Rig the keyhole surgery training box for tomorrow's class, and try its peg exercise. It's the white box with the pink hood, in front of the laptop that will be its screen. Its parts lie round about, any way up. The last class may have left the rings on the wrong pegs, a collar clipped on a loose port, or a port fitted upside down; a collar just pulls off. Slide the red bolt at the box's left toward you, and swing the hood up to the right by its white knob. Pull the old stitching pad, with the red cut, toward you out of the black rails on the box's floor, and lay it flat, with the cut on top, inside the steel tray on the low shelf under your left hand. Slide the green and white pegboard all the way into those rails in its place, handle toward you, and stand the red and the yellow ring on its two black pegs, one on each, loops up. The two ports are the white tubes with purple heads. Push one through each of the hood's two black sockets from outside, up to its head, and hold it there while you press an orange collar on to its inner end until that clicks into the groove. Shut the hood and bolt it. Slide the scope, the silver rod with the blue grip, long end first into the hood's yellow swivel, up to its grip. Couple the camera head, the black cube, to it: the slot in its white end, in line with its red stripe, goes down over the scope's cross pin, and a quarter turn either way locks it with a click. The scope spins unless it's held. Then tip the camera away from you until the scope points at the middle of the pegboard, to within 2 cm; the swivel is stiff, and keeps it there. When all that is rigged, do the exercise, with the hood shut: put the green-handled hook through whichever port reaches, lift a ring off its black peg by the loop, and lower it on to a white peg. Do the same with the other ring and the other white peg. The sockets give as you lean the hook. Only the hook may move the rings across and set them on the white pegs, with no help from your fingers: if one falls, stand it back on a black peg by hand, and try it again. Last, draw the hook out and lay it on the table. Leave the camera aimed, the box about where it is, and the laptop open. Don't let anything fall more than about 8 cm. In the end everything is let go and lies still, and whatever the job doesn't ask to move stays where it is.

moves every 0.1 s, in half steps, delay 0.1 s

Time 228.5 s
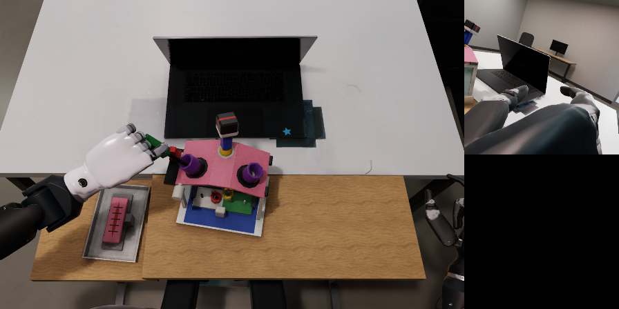C562 R598661322444493583580467551040e603683215 L469658339544564563580440506019e383652272

L503504508
L502504502
L502506498
L502506498
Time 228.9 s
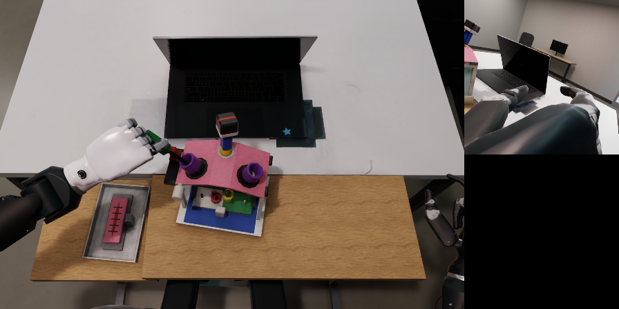C562 R598661322444493583580467551040e603683215 L469658340545566560580440506019e383651273

L502506498
L502504500
hold
hold
hold
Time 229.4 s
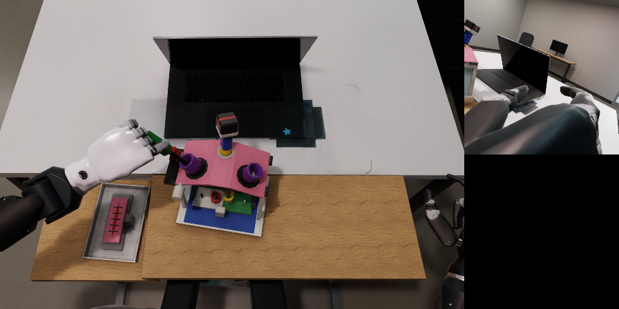C562 R598661322444493583580467551040e603683215 L469658340545566560580440506019e384651273

hold
L508506497502500504490
L516512494505498506490
L521514494503498512490
L523512492501498514490
L523510494502498516490
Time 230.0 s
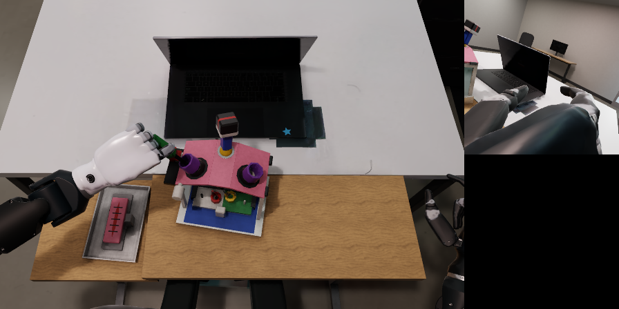C562 R598661322444493583580467551040e603683215 L472661340542568561583444506019e385652274

L526510495502498516490
L522510500499502512490
L518508502495504507490
L509506507490506503490
